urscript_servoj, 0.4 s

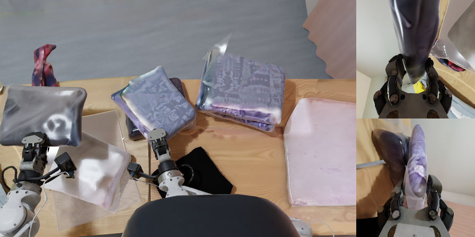R joints -66 -77 16 -88 -150 1 54, 416 74 109, 93 28 -24, 24 6 97, 57. L joints 144 -18 -106 -120 115 17 -25, 391 420 203, 94 0 -34, -34 0 -94, 52. Camera 180 10 1051, 30 -1 -95, -4 -100 0
servoj([-1.1459, -1.3453, 0.2771, -1.5299, -2.6115, 0.0160, 0.9380]) # right
rq_move(134) # right
servoj([2.5146, -0.3063, -1.8501, -2.0934, 2.0058, 0.3040, -0.4307]) # left
rq_move(145) # left

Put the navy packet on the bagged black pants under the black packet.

servoj([-1.1474, -1.3478, 0.2702, -1.5245, -2.6204, 0.0157, 0.9355]) # right
rq_move(213) # right
rq_move(229) # left
